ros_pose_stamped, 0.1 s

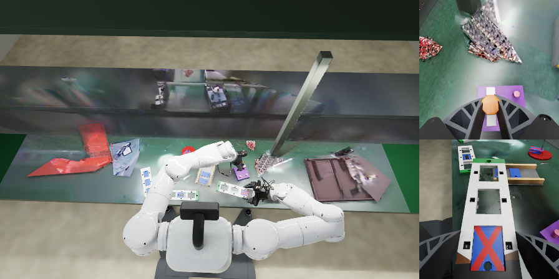R 299 -232 95, 18 77 -61, 98 -22 0, 62. L 481 -220 120, 14 -50 -86, -95 -31 3, 18. Camera -96 -41 1377, 51 2 -86, 3 -100 -1
right_pose: {position: {x: 0.2992, y: -0.2318, z: 0.0947}, orientation: {x: -0.701, y: -0.559, z: -0.346, w: 0.276}}
right_gripper: {position: 0.0619}
left_pose: {position: {x: 0.4812, y: -0.2204, z: 0.1198}, orientation: {x: 0.781, y: -0.564, z: 0.210, w: 0.168}}
left_gripper: {position: 0.0178}

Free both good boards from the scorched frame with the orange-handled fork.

right_pose: {position: {x: 0.2972, y: -0.2318, z: 0.0937}, orientation: {x: -0.700, y: -0.560, z: -0.345, w: 0.278}}
right_gripper: {position: 0.0478}
left_pose: {position: {x: 0.4801, y: -0.2197, z: 0.1169}, orientation: {x: 0.779, y: -0.567, z: 0.206, w: 0.171}}
left_gripper: {position: 0.0030}
